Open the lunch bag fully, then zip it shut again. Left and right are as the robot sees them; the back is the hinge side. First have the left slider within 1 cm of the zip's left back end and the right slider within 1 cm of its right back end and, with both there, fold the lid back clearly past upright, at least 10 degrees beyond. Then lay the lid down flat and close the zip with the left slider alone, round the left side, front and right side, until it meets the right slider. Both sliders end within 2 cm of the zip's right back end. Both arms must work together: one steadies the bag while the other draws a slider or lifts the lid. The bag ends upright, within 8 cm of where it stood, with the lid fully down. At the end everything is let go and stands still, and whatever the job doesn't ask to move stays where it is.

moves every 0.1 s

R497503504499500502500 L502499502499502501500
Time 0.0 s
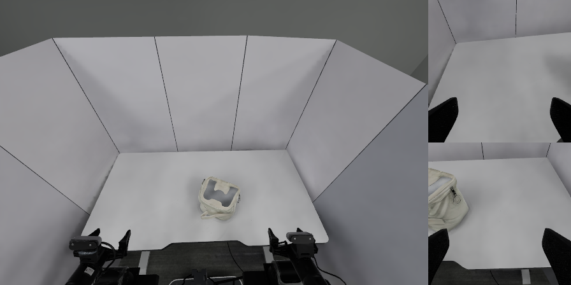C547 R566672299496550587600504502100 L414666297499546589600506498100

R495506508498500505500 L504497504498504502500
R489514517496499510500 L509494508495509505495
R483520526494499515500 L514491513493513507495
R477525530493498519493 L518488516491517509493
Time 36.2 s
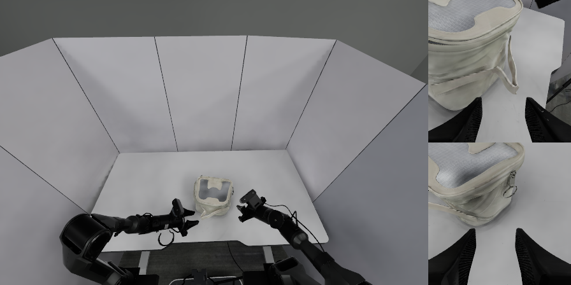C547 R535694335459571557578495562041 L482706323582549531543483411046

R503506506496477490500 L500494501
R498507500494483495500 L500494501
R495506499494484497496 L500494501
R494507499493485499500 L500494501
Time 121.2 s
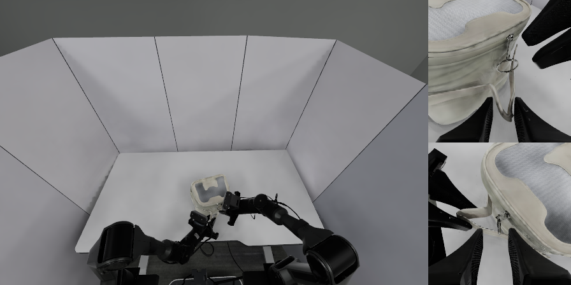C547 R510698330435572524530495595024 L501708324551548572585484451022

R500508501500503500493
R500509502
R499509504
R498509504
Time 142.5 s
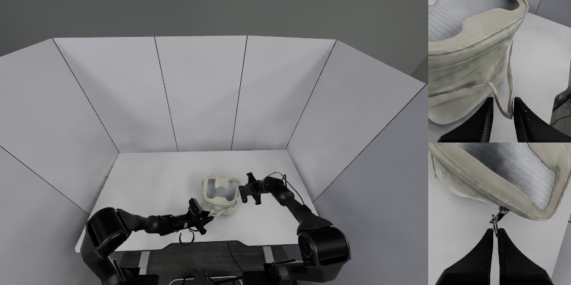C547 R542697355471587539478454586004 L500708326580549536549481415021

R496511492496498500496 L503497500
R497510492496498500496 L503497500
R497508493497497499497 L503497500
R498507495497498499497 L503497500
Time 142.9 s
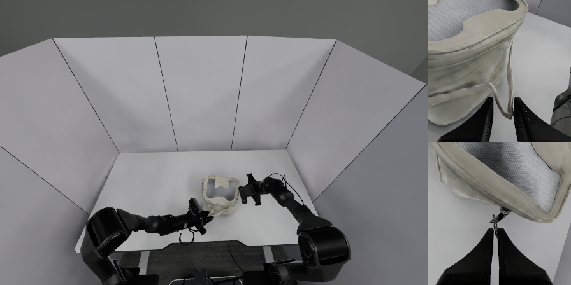C547 R541698354470588538478455586004 L499708326580549536550481415021

R498506496498498499497 L503497500
R498506496 L503497500
R499506496 L503497500
R499505496 L503497500
R499505497 L503497500
R499505497 L502497500
R499505497 L502497500
R499505497 L502497500
R499505497 L503497500
R499504497 L503497500
R499504497 L502497500
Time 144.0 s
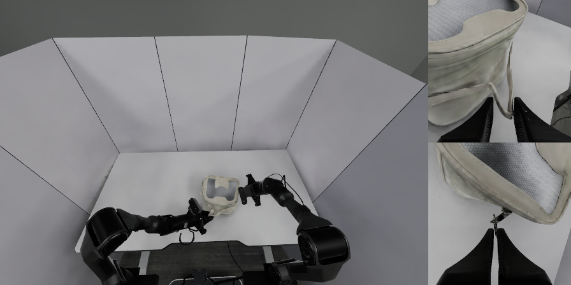C547 R541699353470588537477456586003 L499708326580549536550481415021

R499503498 L502497500
R499503498 L502497500
R499502498 L503497500
R499503498 L503497500
R499503498 L502497500
R499502498 L502497500
R499503498 L503497500
R500503498 L503497500
R500503498 L502497500
R500503498 L502497500
R499503499 L502497500
R499503500 L503497500
R498503502 L503497499
R497503503 L502497499
R496503505 L503497500
R497503506 L503497499
R498503507 L503497498
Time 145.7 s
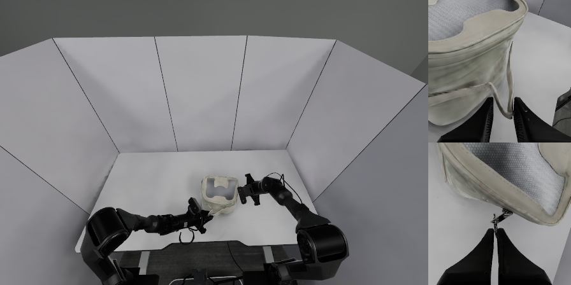C547 R540699354470588537475456586003 L499708327579549537551481416021

R500503507 L504497497
R501503507 L504497497
R502503507 L504497496
R503503508 L504497495
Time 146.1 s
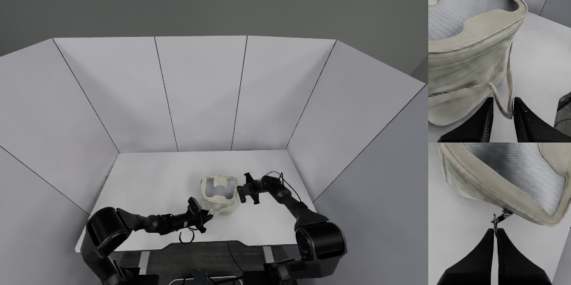C547 R539699355470588536474456586003 L499708328579549537552481417021

R504503509 L505497495501503499490
R504503509 L505497495501503499490
R505503509499503501498 L504497494501503499490
R505503508499503501498 L504498494502503500490
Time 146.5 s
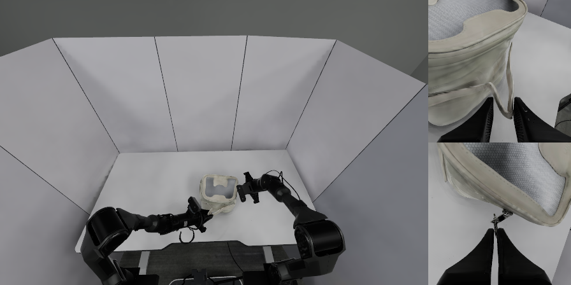C547 R539699356470588535473456586003 L499708328579549538552480417021

R505503506499503501498 L504498493502503500490
R504503506499504500498 L505498493502504500490
R505503505499504500498 L505498493502504500490
R505503505499504500498 L505498493502504500490
R506503506500504500498 L505498493502504500490
R506503506500504500498 L505498493502504500490
R506503506499504500498 L505498493502504500490
R505503506500504500498 L505497493502504500490
R505503506500504500498 L504498493502503500490
R506502506500504500498 L504498494501503500490
R506503506500504500498 L504498494501503500490
R506503506500504500498 L504498494501503500490
R506503506500504500498 L504498494501503500490
R506503506500504500498 L504498494501503500490
R506503506500504500498 L504498494501503500490
R506503506500504500498 L504498494501503500490
R505502505500504500498 L504498494501503500490
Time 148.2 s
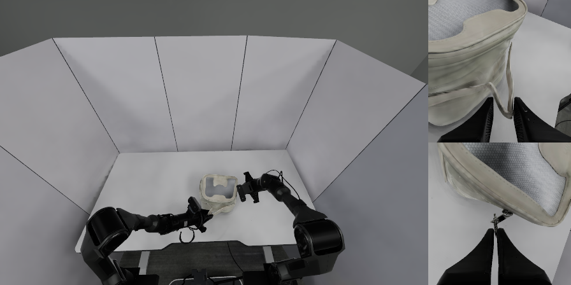C547 R539699356469588535472457586003 L499708328579549538552480417021

R505502506500504500498 L503498495501503500490
R505503506499504501498 L503498495501503499490
R505503506499504501498 L503498495502503499490
R505502505500505501498 L502498495502502500490
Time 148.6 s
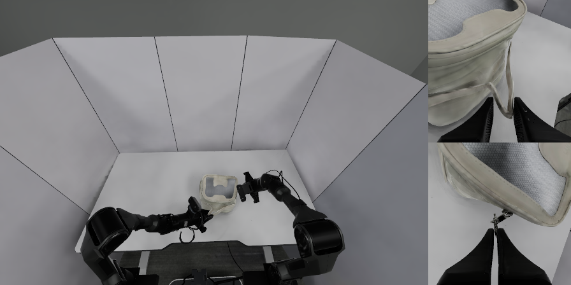C547 R539699356469589535472456586003 L499708328579549537552480417021

R505502505500504501498 L502498495502502500490
R505503505499504501498 L502498495502503500490
R505503505499505501498 L502498496502503500490
R504503505499505501498 L502498496502502500490
R504503505499505501498 L502498496
R505503505499505501498 L502498496502503500490
R505502505499505501498 L502498496502503500490
R505502505499505501498 L502498496502502499490
R505503505497507501498 L502498496502502499490
R505503504495509502498 L502498496502503500490
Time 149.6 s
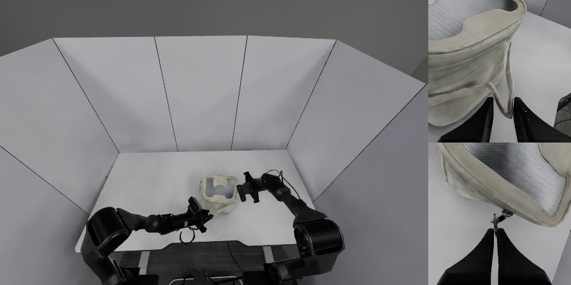C547 R539699356469589534472457586003 L499708328579549537552480417021

R505504503491514503498 L502498496502503500490
R505504503488518504498 L502498496
R505504503487521505498 L502498496
R505504505486523505498 L502498496
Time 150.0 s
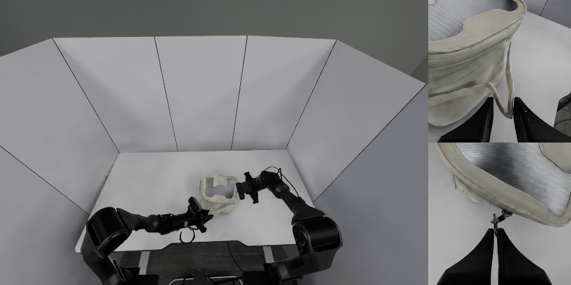C547 R539700354470592525481469593003 L499708328579549537552480417021

R505504507487524505498 L502498496
R505504508487525505498 L502498496502502499490
R505504509488526505497 L502498496502502499490
R504504510488526505497 L502498496502502500490
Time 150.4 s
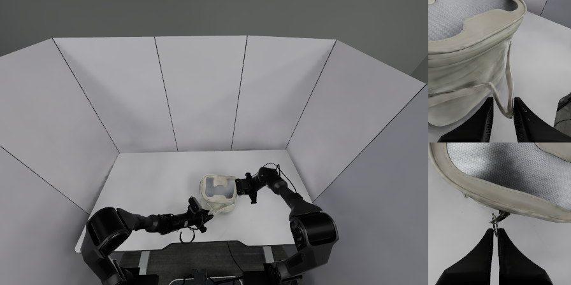C547 R538700351471595514495484599004 L499708328579549537552480417021

R505504512490524504497 L502498496502503500490
R506504515493522503497 L502498496502503499490
R507504518497519502496 L502498496502502499490
R507503519500516501496 L502498496502502499490
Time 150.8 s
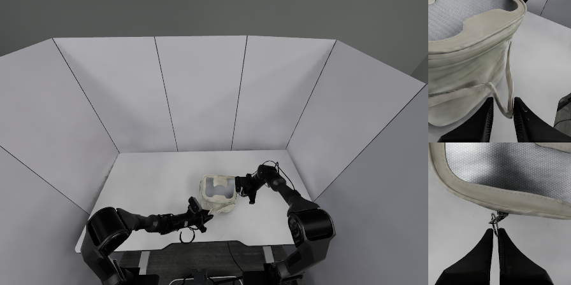C547 R538700349470595506504495600005 L499708328579549537552480417021

R508503520502515501496 L502498496502503500490
R508503521503514500496 L502498496502503500490
R508503521503514500496 L502498496502502499490
R508503521503514500496 L502498496502502499490
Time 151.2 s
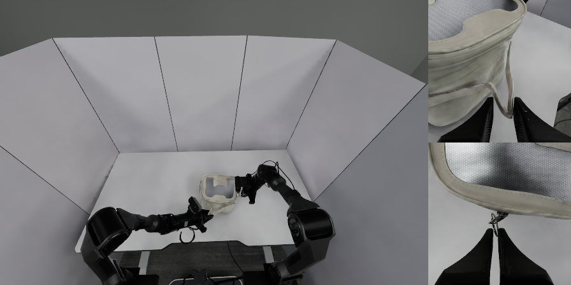C547 R538700349470595506505496600005 L499708328579549537552480417021

R508503521503514500496 L502498496502503499490
R508503521504513500496 L502498496502503499490
R508503521504513500496 L502498496502502499490
R508503521504513500496 L502498496502502499490
R508503521504513500496 L502498496502503499490
R508503521504512500496 L502498496502503500490
R508503521504512500496 L502498496502502499490
R500500500500500500496 L502498496502502499490
L502498496502503500490
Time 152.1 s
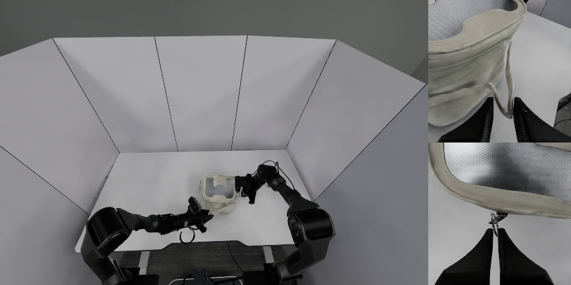C547 R538700349470595506506496600005 L499708328579549537552480417021

R501501502 L502498496502503500490
R502501502 L502498496502502499490
R502500503 L502498496502502499490
R502500504 L502498496502502499490
R503500506502502500496 L502498496502502500490
R504499507504503500496 L502498496502502500490
R505499509506503500496 L502498496502502499490
R506499511509502500496 L502498496502502499490
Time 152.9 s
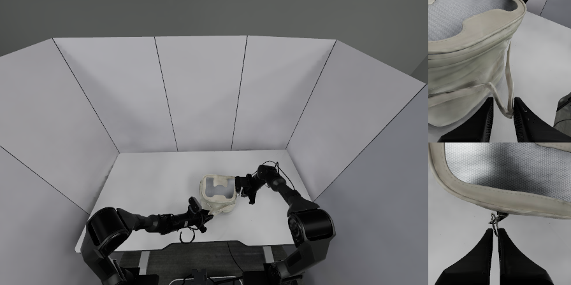C547 R538700349470595507505495600005 L499708328579549537552480417021

R506499514510501499496 L502498496502502499490
R507498515510499499496 L502498496502502499490
R508498517509498499496 L502498496502502500490
R508498518509497499496 L501498497502502500490
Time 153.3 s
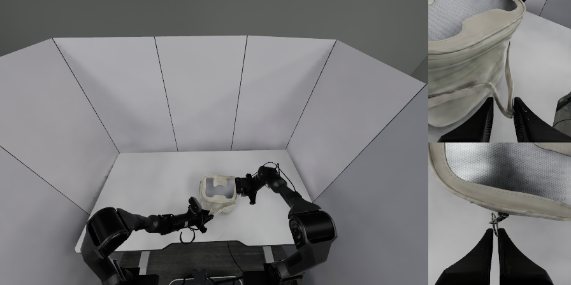C547 R538701350470595510500489599004 L499708327579549537552480417021

R508498519509497499496 L501498497
R508498520509496499496 L500499498
R508498521509496499496 L500498498
R508497521509496499497 L500498498
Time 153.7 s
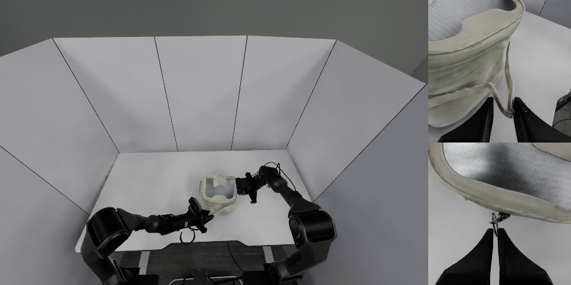C547 R538700352469594513493484599004 L500708327579549537551480417021

R508497521509497499497 L500499498
R508497521508497499497 L500499498
R509497521508498499497 L500498498
R509497521507498499497 L500498498
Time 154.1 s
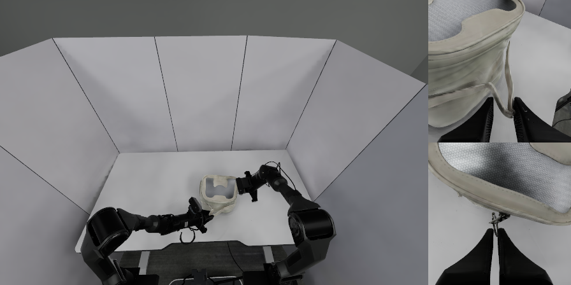C547 R539700354468594514486481597004 L500708327579549537551480417021

R509498521506499499497 L500499498
R509497521506499499497 L500499498
R509497521506500499497 L500498498
R509498521506501499497 L500498498
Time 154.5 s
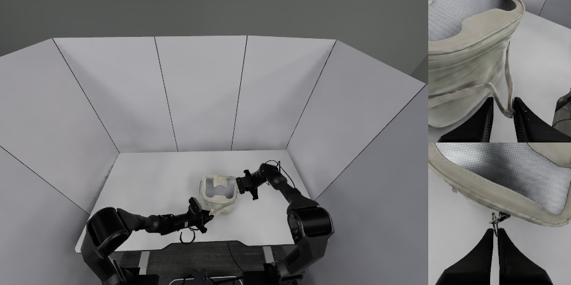C547 R539700356468594515479478595004 L500708327579549537551480417021

R509498521505501499497 L500499498
R509498521505501499497 L500499499
R509497521505501499497 L500499498
R509498522506502499497 L500498498
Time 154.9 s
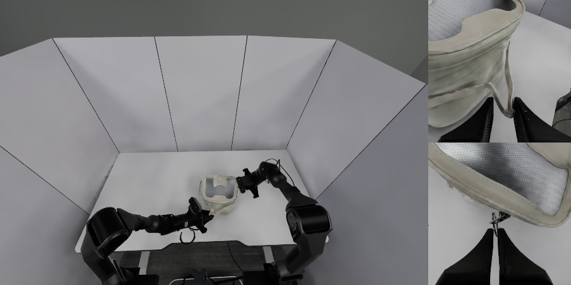C547 R539700358468594514474477594004 L500708327579549537551479417021

R509498521505503500497 L500498498
R508498520505503500497 L500499498
R508498519505505500497 L500499499
R508498517504506500497 L500498498
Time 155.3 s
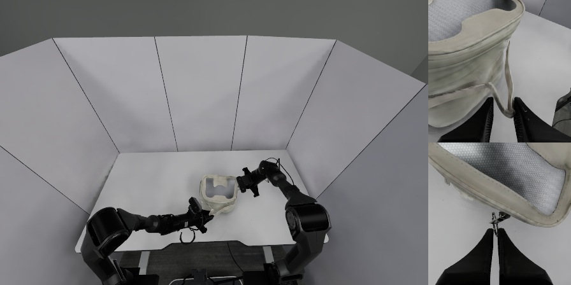C547 R539700359467594514471476592004 L500708327579549537551479417021

R508498517504506500497 L500498498
R508498517504506500497 L500499499
R508498517504507500497 L500498499
R508498516504507500497 L500498498
R508498516504507500497 L500499498
R508498516504507500497 L500499498
R508498516504507500497 L500498498
R508498516504507500497 L500498498
R508498516504507500497 L500499498
R508498516504507500497 L500499498
R508498516504507500497 L500498499
R508498516504506499497 L500498499502502500490
R509498516504505497497 L500498498502503500490
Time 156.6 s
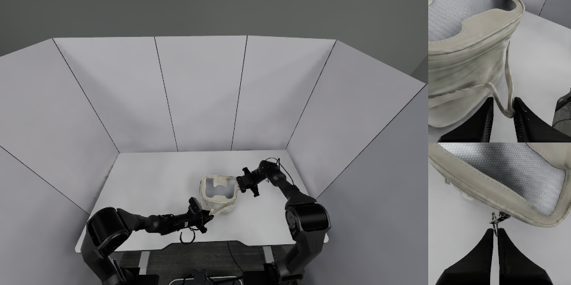C547 R539700359468594514470476592004 L500708327579549537551479417021

R509497516504504495497 L500499498502503500490
R510497516504503492497 L500499498502504500490
R511497515503502491497 L500498498502504500490
R511497514503501490497 L501498498502505500490
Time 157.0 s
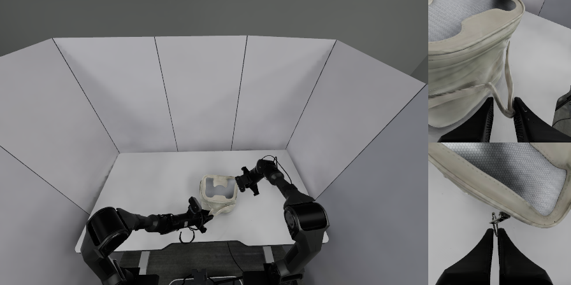C547 R539700360474596514466478591004 L499708327579549536551479416021

R511497513503501490497 L501498498502505500490
R510497512503500490497 L501498498502505499490
R510497512503500491497 L502499497502505499490
R510497511504500493497 L502498497502506499490
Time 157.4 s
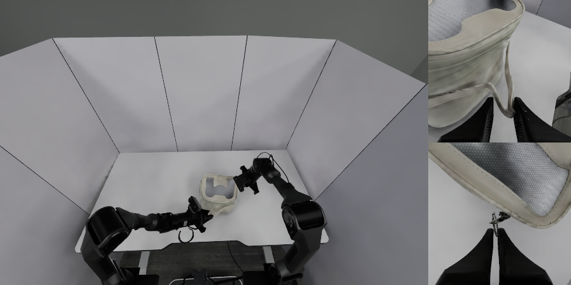C547 R540699361482597514461480590004 L499708327580549534549479415021

R510498511504501495497 L502498497502506499490
R510498511504501496497 L503498497502506499490
R510498511504501497497 L503498496502506499490
R510498511504501497497 L503498496502506499490
